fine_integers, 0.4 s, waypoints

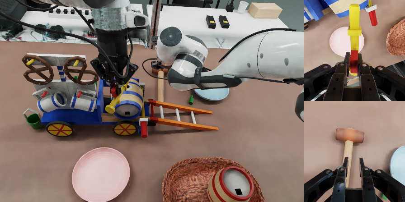R 645 -17 122, 53 -16 -83, -2 -98 18, 23. L 302 206 324, -25 -2 -97, -38 -92 12, 12. Camera -107 182 745, 65 -14 -75, -9 -99 10
64453,-1717,12153,28493,380,8224,2298,30220,20621,32412,29834,-6084,-3734,1199

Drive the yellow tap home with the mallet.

67347,-861,7378,28980,-1370,8201,2259,25083,20170,28014,30511,-4007,-3382,0
